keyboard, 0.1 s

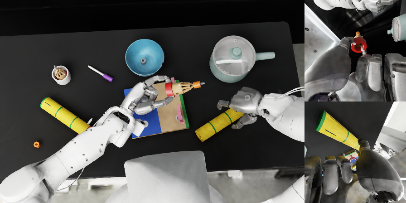R 274 1204 278, -17 98 -11, 54 0 -84, 69, tips -65 -51 201, -62 -133 200, -30 -76 98, -10 -80 92, 9 -86 81. L 51 1049 318, 99 -13 4, 0 28 96, 45, tips -49 70 195, -50 126 196, -25 80 96, -5 82 91, 13 87 82. Camera 1283, 0 96 26, 100 0 0

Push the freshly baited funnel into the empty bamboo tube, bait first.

R> a1 f5 z3 L> x8
